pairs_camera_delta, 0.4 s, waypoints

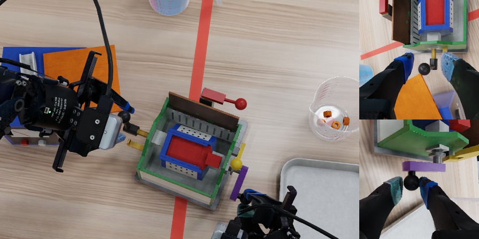R 101 122 869, -32 -52 79, 27 -85 -45, 19. L -77 5 810, 71 17 68, -33 94 10, 33. Camera 913, 0 -33 -94

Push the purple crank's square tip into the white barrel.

R: position x=-4 y=-2 z=-1 rotation rx=+0.7 ry=-0.7 rz=+0.0 grip=-3 | L: position x=-15 y=-11 z=+13 rotation rx=-0.4 ry=+4.2 rz=+0.1 grip=-1
